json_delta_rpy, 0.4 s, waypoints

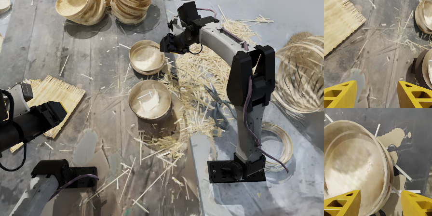R 507 -68 82, 32 48 -82, 22 -88 -43, 41. L 169 281 215, 61 -17 -77, 28 -87 41, 42. Camera -17 -3 698, 37 -5 -93, -4 -100 3

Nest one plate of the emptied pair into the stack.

{"right": {"position": {"x": -50.8, "y": -2.3, "z": 58.5}, "rotation": {"roll": 1.4, "pitch": -5.2, "yaw": 2.0}, "grip": 0.45}, "left": {"position": {"x": 0.2, "y": -0.1, "z": -0.1}, "rotation": {"roll": 0.0, "pitch": 0.1, "yaw": -0.1}, "grip": 0.45}}
